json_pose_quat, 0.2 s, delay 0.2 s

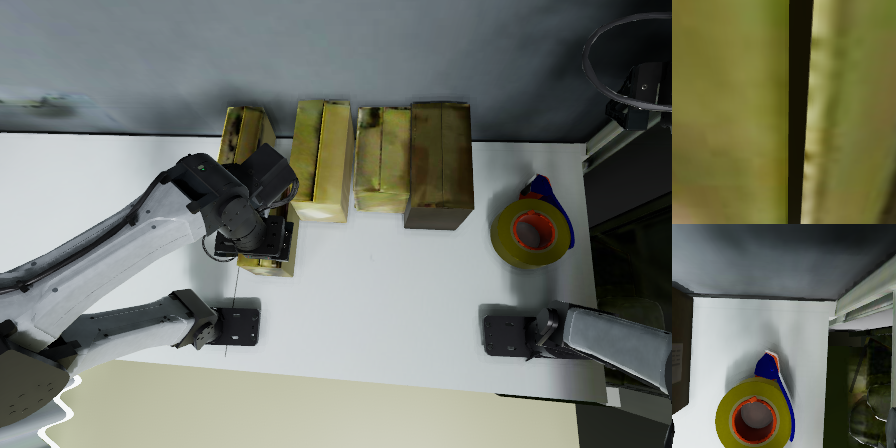R 277 -351 308, 44 0 -90, 0 -100 0, 98. L 134 188 105, -9 1 -100, -5 -100 -1, 76. Camera 5 -1 712, 28 9 -95, 3 -100 -9
{"right": {"position": [0.277, -0.351, 0.308], "rotation": [0.001, -0.974, 0.000, -0.226], "gripper": 0.098}, "left": {"position": [0.134, 0.188, 0.105], "rotation": [0.006, -0.999, 0.025, 0.044], "gripper": 0.076}}

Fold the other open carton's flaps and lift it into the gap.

{"left": {"position": [0.172, 0.188, 0.087], "rotation": [0.001, -0.999, 0.029, 0.040], "gripper": 0.035}}
